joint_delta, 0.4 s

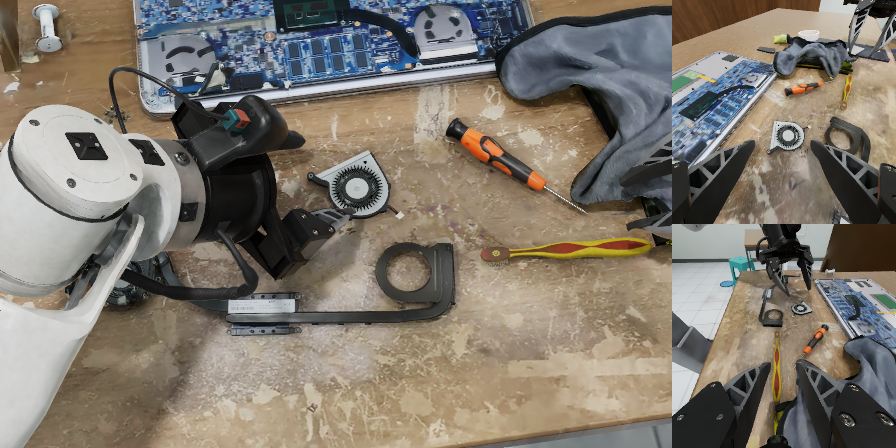R joints -75 -32 74 -83 18 2 79, 390 -262 73, 10 75 -66, 99 -12 1, 35. L joints 63 -65 -53 -91 -4 42 -47, 463 -23 45, 27 -68 -68, -93 -38 0, 69. Camera 106 19 790, 39 -7 -92, -17 -99 0

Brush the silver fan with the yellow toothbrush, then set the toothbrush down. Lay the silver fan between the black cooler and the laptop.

R558516424527518476509499 L478493521522508490483499
